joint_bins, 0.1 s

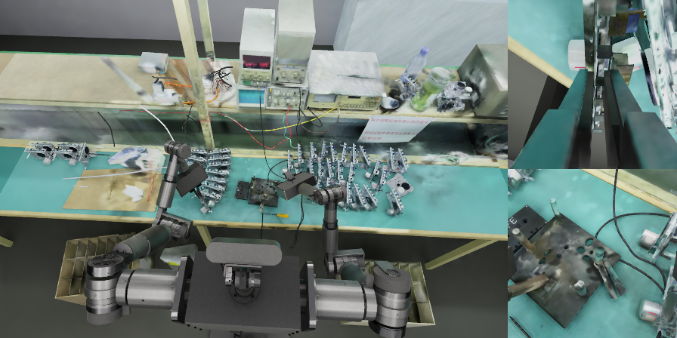R joints 128 -93 -97 -105 20 98 -14, 526 -125 198, 61 40 -69, 55 -83 0, 80. L joints -126 -101 102 -86 -24 131 -77, 471 262 98, -26 -27 -93, 72 -69 0, 5. Camera -120 -31 1351, 51 3 -86, 6 -100 0

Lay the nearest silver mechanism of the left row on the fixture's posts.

128 128 128 128 128 128 128 255 128 128 127 121 127 134 127 0
